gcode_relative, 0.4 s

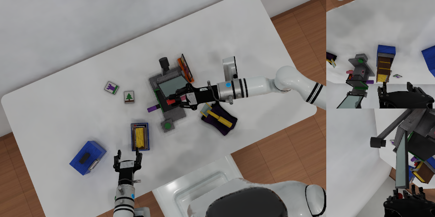R 368 -15 258, 30 92 -26, -71 4 -70, 21. L 283 198 152, 69 -31 -65, 32 94 -11, 57. Camera 275 76 1087, 10 -6 -99, -44 -90 1

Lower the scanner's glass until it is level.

T1 G91 G1 X-20.9 Y2.0 Z-20.6 A-0.7 B-8.3 C-0.5 S19.4
T2 G91 G1 X21.7 Y38.5 Z5.9 A-2.2 B6.6 C4.0 S58.2
